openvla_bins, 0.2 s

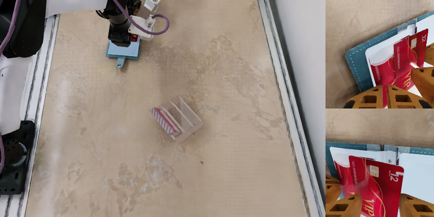R -123 -238 926, 1 15 99, -11 98 -15, 35. L -119 -294 960, -17 90 39, -19 36 -91, 0. Camera 753, 1 -44 -90

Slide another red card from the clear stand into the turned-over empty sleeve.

128 127 128 129 128 128 97 128 128 128 128 128 128 0
